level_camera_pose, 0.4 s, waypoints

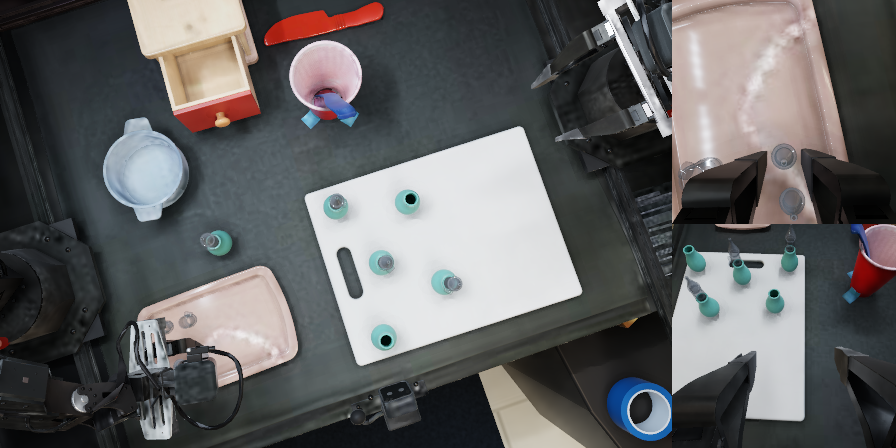R 244 534 178, -70 65 -29, -39 0 92, 61. L -205 737 -137, 37 93 6, 16 0 -99, 27. Camera 753, 0 100 9, 100 0 0
R561633294430565471461500592061 L449684216537593506516500401027

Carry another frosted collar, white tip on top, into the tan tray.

L450678217537593505516499401043
